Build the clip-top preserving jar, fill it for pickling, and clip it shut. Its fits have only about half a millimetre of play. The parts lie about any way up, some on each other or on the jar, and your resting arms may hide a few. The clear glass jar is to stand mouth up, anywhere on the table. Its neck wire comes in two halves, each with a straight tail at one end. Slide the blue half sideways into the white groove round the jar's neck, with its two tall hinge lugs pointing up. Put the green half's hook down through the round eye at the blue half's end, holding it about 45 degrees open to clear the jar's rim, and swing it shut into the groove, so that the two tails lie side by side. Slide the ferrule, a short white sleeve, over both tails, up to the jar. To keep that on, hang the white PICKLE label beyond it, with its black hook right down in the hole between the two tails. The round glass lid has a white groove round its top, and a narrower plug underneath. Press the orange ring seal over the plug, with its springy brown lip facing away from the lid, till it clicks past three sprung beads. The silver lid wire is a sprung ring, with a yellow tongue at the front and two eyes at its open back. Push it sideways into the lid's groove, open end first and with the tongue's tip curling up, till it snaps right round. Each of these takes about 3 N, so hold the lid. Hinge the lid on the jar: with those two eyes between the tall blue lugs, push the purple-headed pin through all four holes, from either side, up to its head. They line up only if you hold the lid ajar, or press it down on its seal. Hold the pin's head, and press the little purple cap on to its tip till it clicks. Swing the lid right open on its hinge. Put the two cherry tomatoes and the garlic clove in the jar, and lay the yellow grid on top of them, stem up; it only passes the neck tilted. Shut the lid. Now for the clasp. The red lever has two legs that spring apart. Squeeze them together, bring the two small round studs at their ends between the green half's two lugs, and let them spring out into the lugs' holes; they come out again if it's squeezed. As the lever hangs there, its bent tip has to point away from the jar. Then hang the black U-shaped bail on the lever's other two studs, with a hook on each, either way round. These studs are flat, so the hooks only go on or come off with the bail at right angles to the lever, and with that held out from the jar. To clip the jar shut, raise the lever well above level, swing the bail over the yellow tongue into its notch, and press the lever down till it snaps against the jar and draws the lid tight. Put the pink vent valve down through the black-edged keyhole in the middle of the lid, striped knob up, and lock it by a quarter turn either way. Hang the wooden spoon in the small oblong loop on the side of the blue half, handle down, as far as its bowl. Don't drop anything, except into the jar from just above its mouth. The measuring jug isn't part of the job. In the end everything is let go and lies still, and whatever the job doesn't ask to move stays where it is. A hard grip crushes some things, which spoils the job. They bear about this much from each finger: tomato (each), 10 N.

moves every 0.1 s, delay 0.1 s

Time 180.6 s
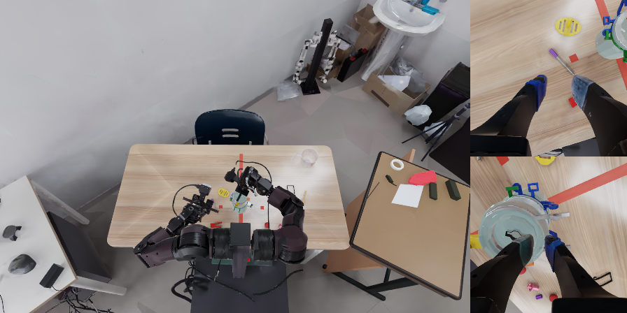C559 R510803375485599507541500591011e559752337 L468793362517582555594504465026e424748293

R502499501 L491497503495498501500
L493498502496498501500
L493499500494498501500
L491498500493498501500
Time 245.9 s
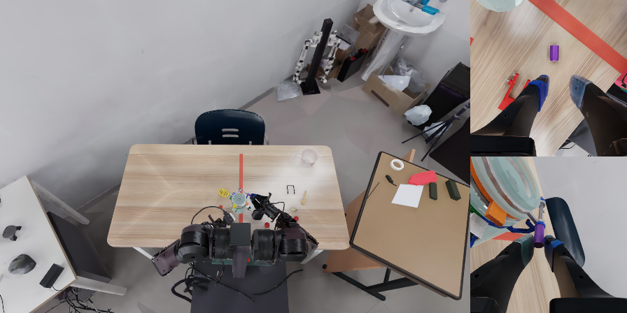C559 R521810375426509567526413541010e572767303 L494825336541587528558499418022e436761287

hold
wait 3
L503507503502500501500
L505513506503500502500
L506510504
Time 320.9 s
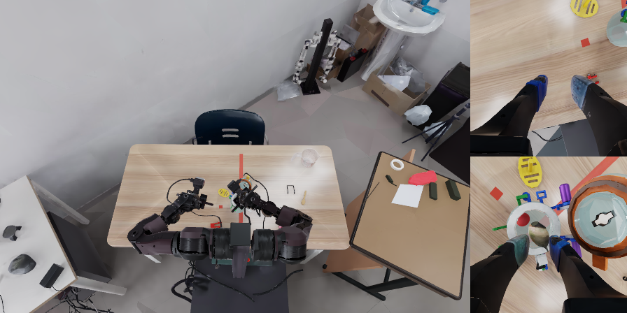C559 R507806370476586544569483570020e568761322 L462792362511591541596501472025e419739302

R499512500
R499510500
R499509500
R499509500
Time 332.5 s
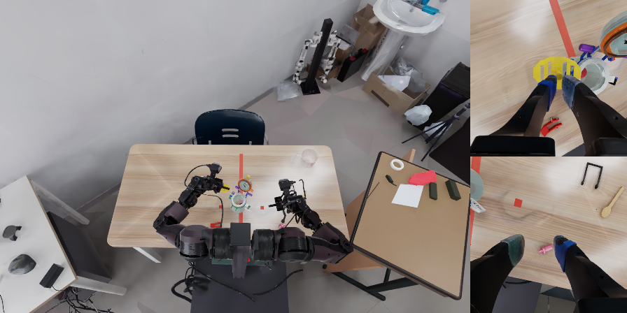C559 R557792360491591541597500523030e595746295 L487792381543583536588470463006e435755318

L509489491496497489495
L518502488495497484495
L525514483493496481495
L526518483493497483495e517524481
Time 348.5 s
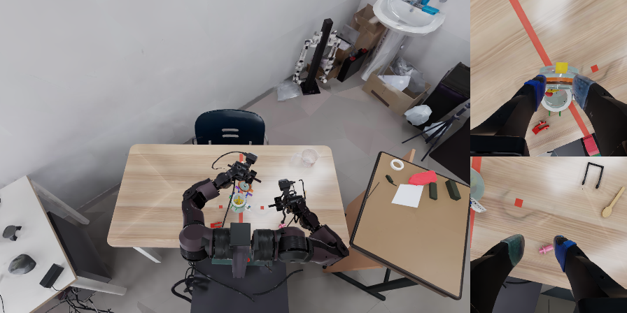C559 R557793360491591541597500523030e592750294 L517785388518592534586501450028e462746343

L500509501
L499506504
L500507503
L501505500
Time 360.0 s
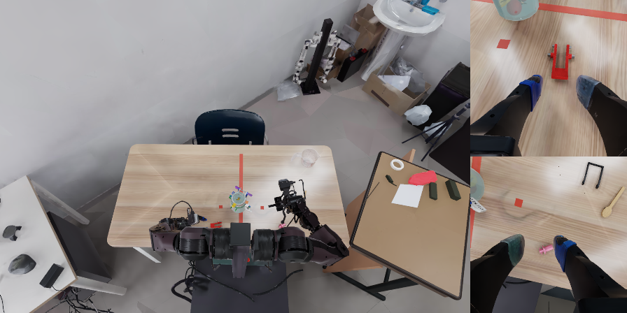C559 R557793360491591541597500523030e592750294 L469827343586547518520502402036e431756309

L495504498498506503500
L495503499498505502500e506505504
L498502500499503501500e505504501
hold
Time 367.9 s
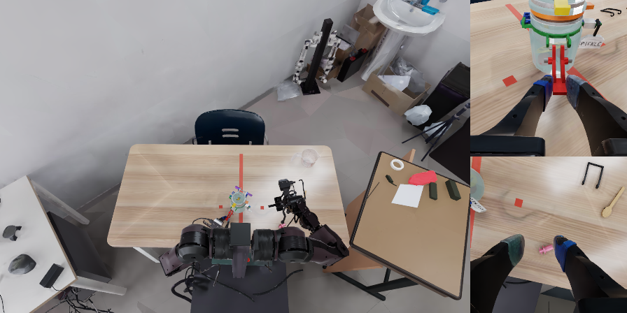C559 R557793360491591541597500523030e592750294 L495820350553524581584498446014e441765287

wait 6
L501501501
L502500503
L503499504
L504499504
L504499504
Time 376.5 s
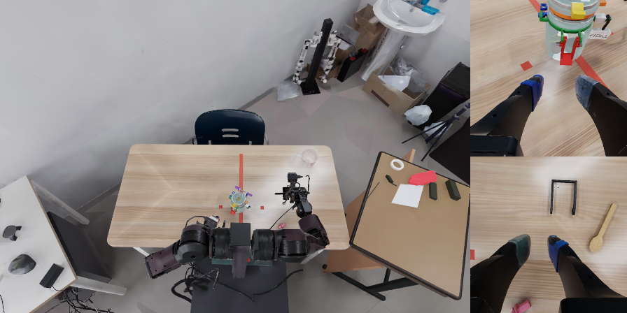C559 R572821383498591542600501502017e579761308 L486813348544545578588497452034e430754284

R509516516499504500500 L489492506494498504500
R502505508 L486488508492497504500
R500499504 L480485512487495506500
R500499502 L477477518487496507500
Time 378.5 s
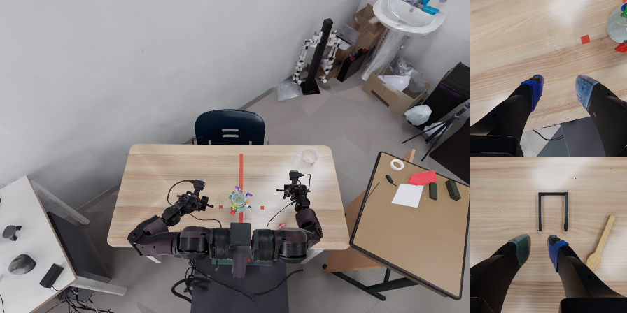C559 R575825387500591541600501498017e576761314 L462792361511591541596502471034e420739301

L500499503
hold
hold
hold
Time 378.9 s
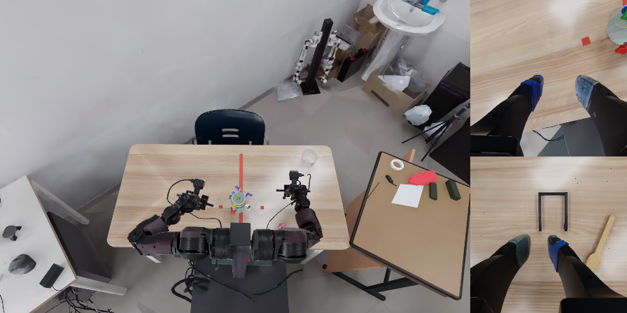C559 R575825387500591541600501498017e576761314 L462792362511591541596502471034e420740301

hold
hold
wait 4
R500508503
R499515506
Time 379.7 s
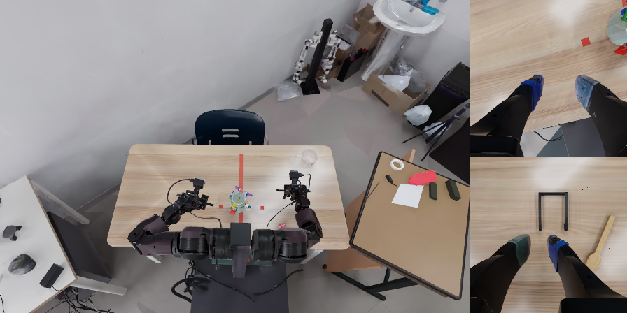C559 R575826388500591542600501498017e575761315 L462792362511591541596501471034e420740301

R498512504
R498509504
R500509505501500500500
R499510504
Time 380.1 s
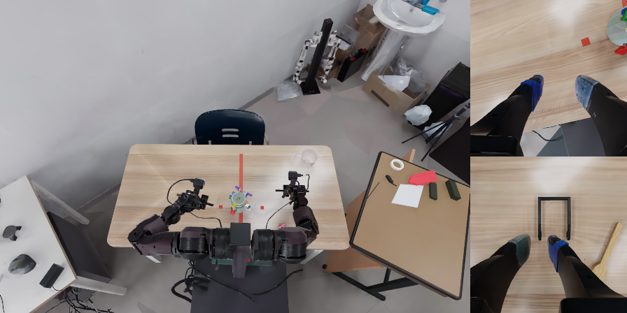C559 R574831390500591542600501498017e572762318 L462792362511591541596501471034e420740301

R499509503
R499507504
R500506503
R500506503
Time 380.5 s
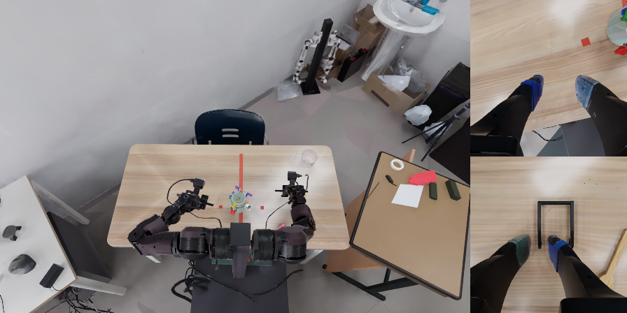C559 R574834391500591542600501498017e570761321 L462792362511591541596501471034e420740301

R500507503
R499504502
hold
R500501499500499500482
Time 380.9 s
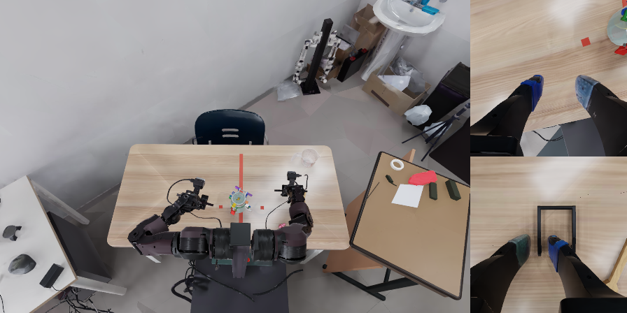C559 R574835392500591542600501498017e568761323 L462792362511591541596501471034e420740301

R500501499500499500482
R501501499499500500494
R501501499
hold
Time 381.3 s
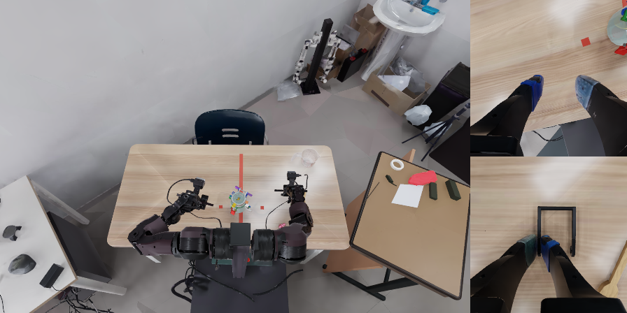C559 R574835392500590543600501499003e568760324 L462792362511591541596501471034e420740301

hold
hold
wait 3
R498486496 L505498499504505498520
R497471493 L511496499509510495520
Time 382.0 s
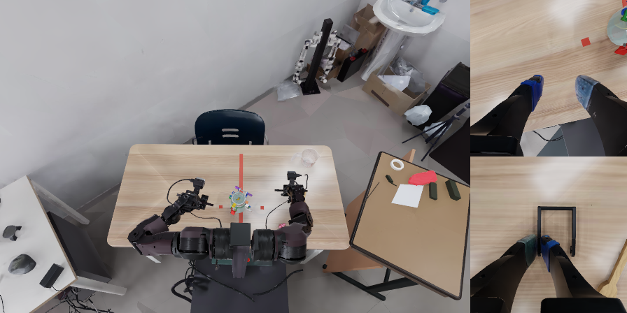C559 R573834391499591540600501500003e569761322 L463792363514589543595500469042e419739301

R500473496 L507499495506508497511
R497478495507494500497 L507500492506510497500
R489482491510488501497 L512497495509513495500
R484482487511485502497 L512497493510514494500
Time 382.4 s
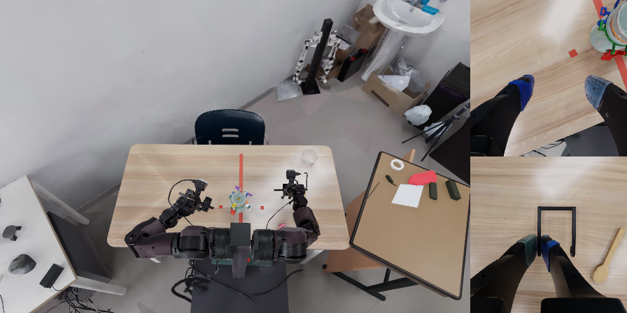C559 R570825389495588546600501508003e575762313 L468790363528581552589499454053e418735298

R483482486511484502497 L512498493510514494500
R482482487511484502497 L512498493510514495500
R482482487511484501497 L512499493510514495500
R482482487511484501497 L511499494511514495500
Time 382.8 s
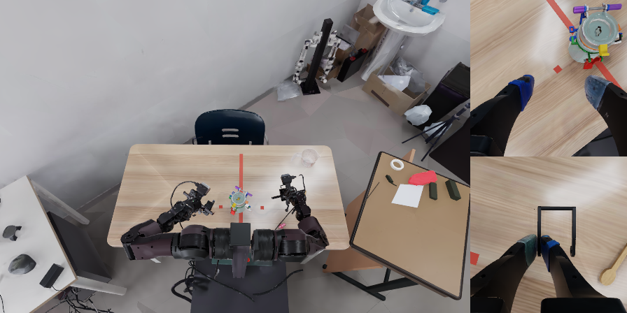C559 R562819384481581556595501531003e581761304 L475786361548567556577498436053e417731296

R482482486511484501497 L510500494510514495500
R482482486511484501497 L511499495510514495500
R482482486511484501497 L511499496511513495500
R481482486511484501497 L513498496511513494500
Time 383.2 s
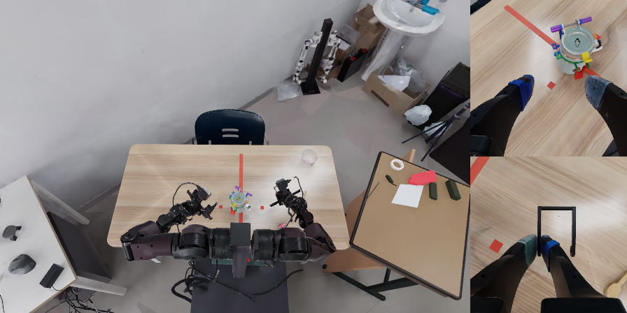C559 R553812379466571562586496552003e586758297 L480785360564553555563505422053e417731295

R481483485510483501497 L514498495511514494500
R480482485510483501497 L514497496511514493500
R481483486511483501497 L514497497511514493500
R480483485511483501497 L515495498512513493500
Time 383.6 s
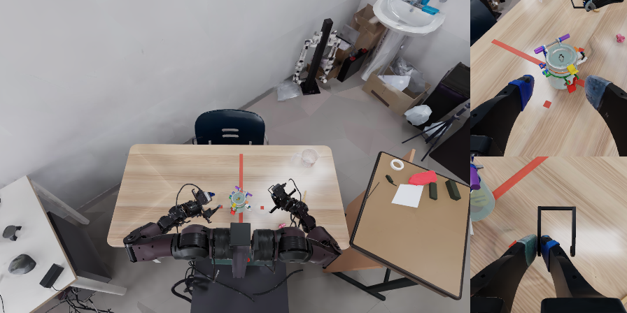C559 R545806373450561562571488569003e589754294 L485784358579539547546512412053e418736295

R480483485510484501497 L515494498513513493500
R479482485510484502497 L515495498512514493500
R479482485511483502497 L515496498512514493500
R480483484510483501497 L516494499513514493500
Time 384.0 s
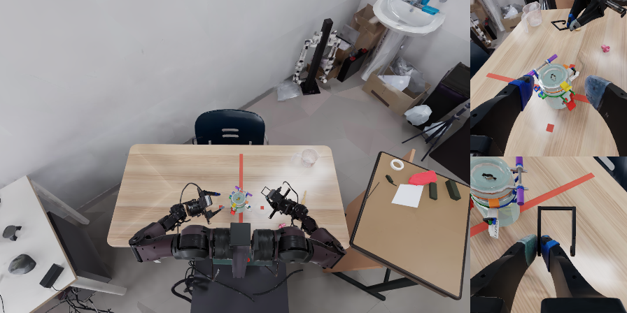C559 R537799368436551557554478581003e591752293 L491781357591523535530524408053e421743297

R479483485510483501497 L516494498513515493500
R479482485511483502497 L516494499512514493500
R479481485511483502497 L516494499512514493500e509510522
R480480487511484502497 L516493498513515493500e510508525
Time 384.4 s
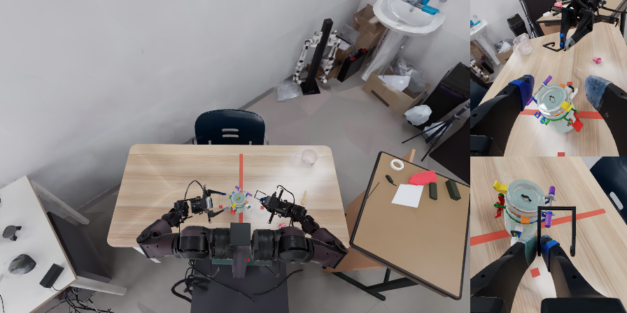C559 R529794361423543546535468588003e592750293 L497779355598509519514536408053e425750303

R479479487511483502497 L515493499514515494500
R481481488510484501497 L514493501513513493500
R484483491510487501497 L513495499510511494500
R487485493508490502497 L511496499508509496500
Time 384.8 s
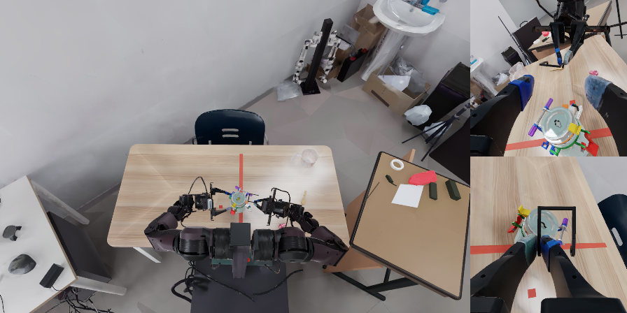C559 R521788356414537535517456588003e593749295 L501777354600498501502550413053e429753310

R492490496504494502497e504494507 L507497499505506498500
R493491496504495501497e504493508 L503499500502502499500
R494490496505494501497
R493489496505494501497 Le498495505
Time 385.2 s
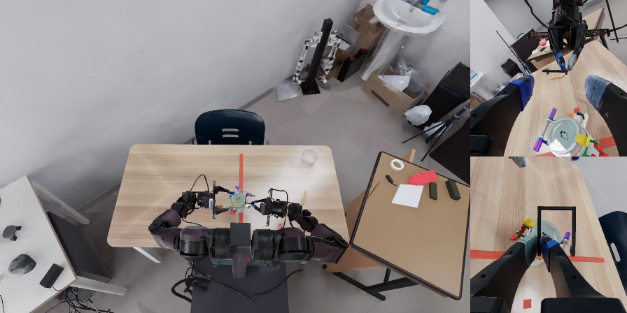C559 R518786354411535529510452587003e593748297 L503776354600496497499553415053e431754313

R494491497504495501497 Le497494505
R493491496504495501497
R493492496504495501497 L498500502
R493491496503495502497
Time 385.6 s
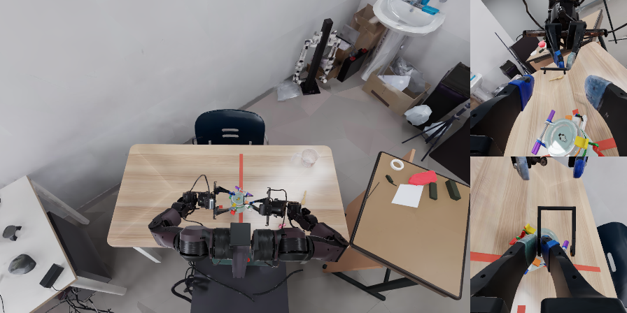C559 R517784353409534525504448585003e593748298 L504777354600496496499553415053e431753314

R495493498502497502497
R497494500
R498495500e502496504
R498495499
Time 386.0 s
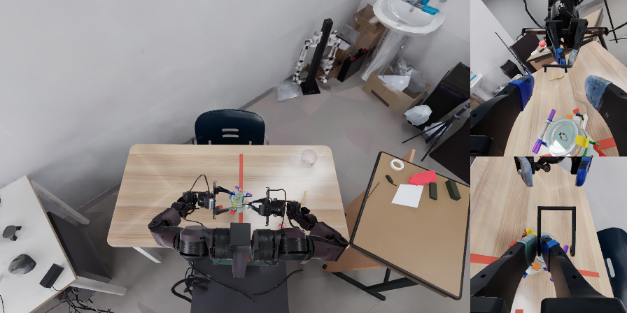C559 R516784352408533523502448585003e593748298 L503777354600496496499554416053e431753314

R499496500
R499495501
R499496501
R500497500
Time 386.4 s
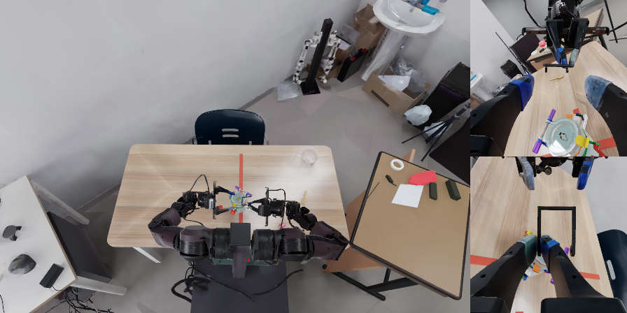C559 R515783352408532523502447585003e594748299 L503777354600496496499554416053e431753314

hold
hold
hold
hold
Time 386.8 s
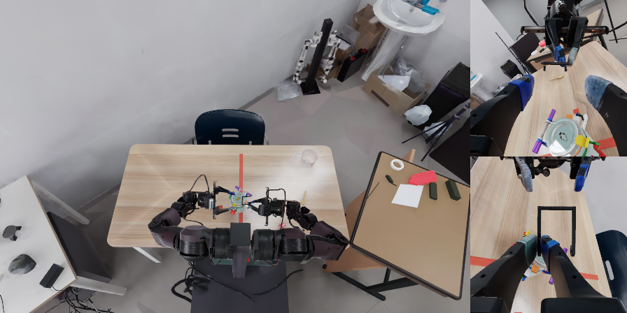C559 R515783352408532523503447585003e594747299 L503777354600496496499553416053e431753314

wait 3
L506500501
L512501502499501499500
L515501501
L515500501
L512500501499501499500
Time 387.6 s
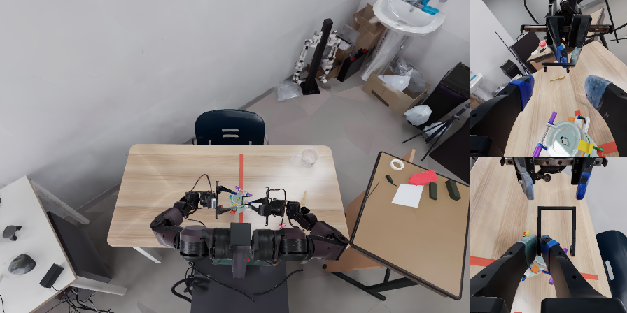C559 R515783352408532523503447585003e594747299 L507777355600496496499553415053e433754315

L510499500
L510500499
L508499499
L508499498
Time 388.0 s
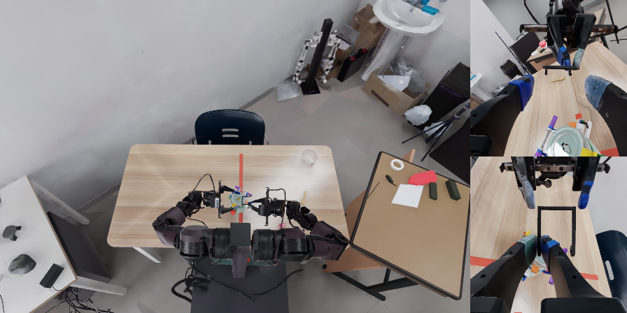C559 R515783352408532523503447585003e594747299 L510778355600495496499553415053e434755316

L509499498
L509498497e502498506
L506498497e500497505
L503498498
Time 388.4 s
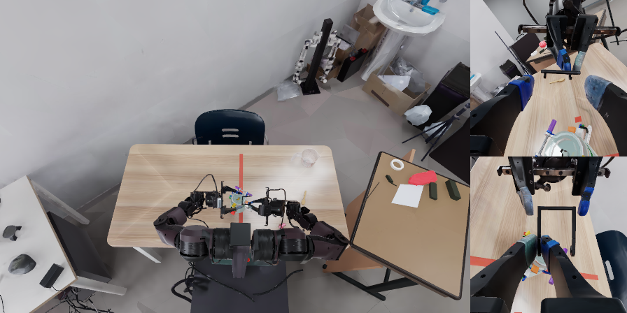C559 R515783352408532523503447585003e594747299 L512778354600495495499552414053e435755317

L502498500501501499460
L501498500501501499460
L501498500500501500461
L501499500500500500463
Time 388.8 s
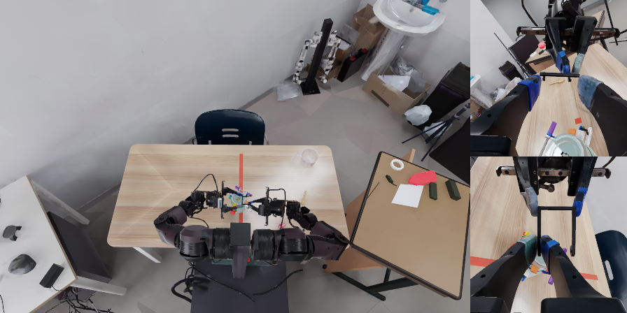C559 R515782352408532523503447584003e594747299 L512777355600495495498552415038e435755318

L501499500500500500463
L500500499500500500463
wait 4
R500501500500500500514
R500501500500500500510
R500500500500500500506
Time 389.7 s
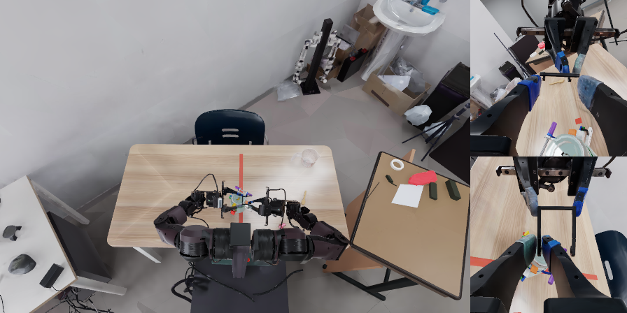C559 R515782352408532523503447584012e594747299 L513777355600495495498553415038e435755318

hold
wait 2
R506498499
R512496498
R511497498
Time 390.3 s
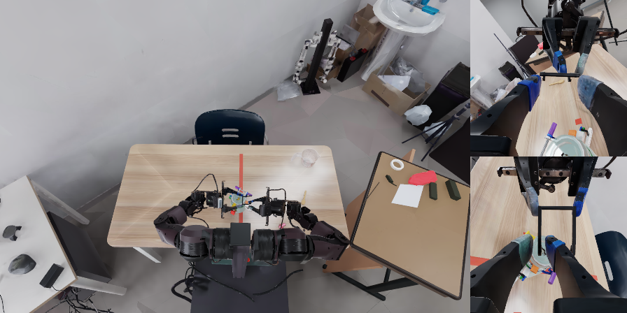C559 R517782351408532522502447585012e595746299 L513777355600495495498553415038e435755318

R509497499
R508496498
R510496499
R509496499
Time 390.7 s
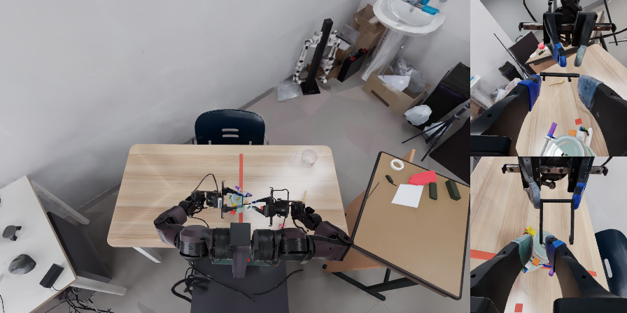C559 R521781351408532522502447585012e596743298 L513777355600495495498553415038e435755318

R508497499
R507497499
R507496498
R505497499
